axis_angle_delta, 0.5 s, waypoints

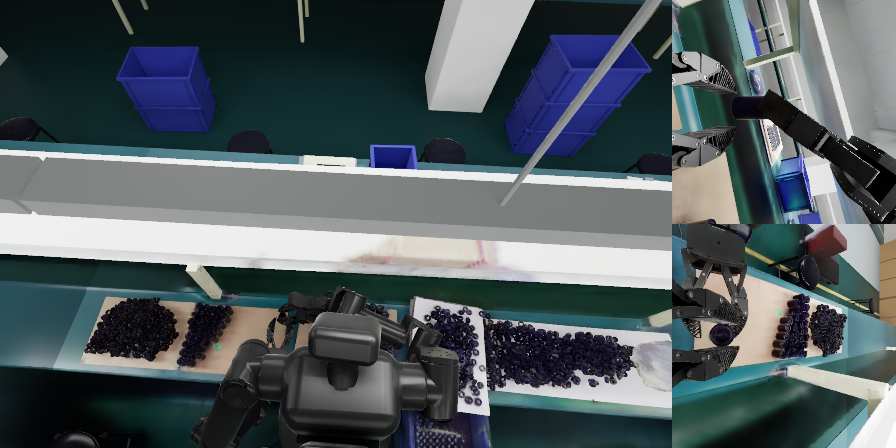R 265 232 215, -1 77 -64, 100 1 0, 27. L 259 241 150, 100 1 -2, 1 -97 -26, 43. Camera -102 19 1545, 51 2 -86, 6 -100 1

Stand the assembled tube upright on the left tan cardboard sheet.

right position: 0.0 0.0 0.0; rotation: -0.97 0.05 -0.25 0.1; gripper: 1.6
left position: -0.5 -0.6 3.1; rotation: -0.01 0.97 0.22 24.0; gripper: 4.4
